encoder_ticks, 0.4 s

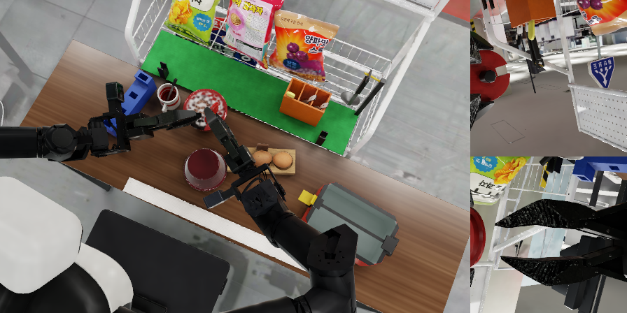R joints 94 -127 -43 -103 25 19 -52, 487 -86 220, 58 81 6, -24 10 97, 57. L joints -38 41 -81 -95 128 -6 -34, 465 -52 216, 53 -83 18, -22 8 97, 27. Camera 175 -279 1249, 22 9 -97, 39 -92 0
3116,600,1556,871,2328,2265,1458,57,1613,2519,1132,969,3510,1981,1657,27

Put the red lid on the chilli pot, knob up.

3116,600,1556,871,2328,2265,1458,46,1595,2498,1133,979,3517,1983,1688,26
